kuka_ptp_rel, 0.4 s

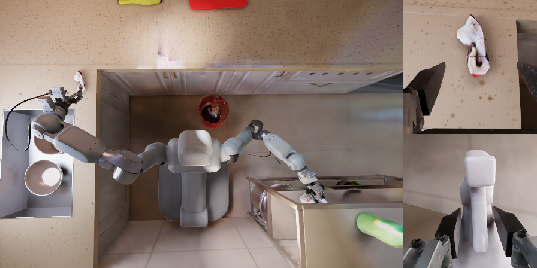R joints -23 50 128 112 -59 -38 6, -323 -749 729, -87 -49 -3, -49 87 1, 36. L joints 52 79 29 -81 -125 28 66, 335 606 894, 70 7 -71, 9 -100 0, 75. Camera 20 8 1942, 8 -4 -100, -3 -100 4

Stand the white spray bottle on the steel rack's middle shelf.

R: PTP_REL {A1 4.61, A2 -2.72, A3 3.38, A4 -3.06, A5 -3.53, A6 6.88, A7 -3.32}
R: GRIP(0.0)
L: GRIP(74.3)
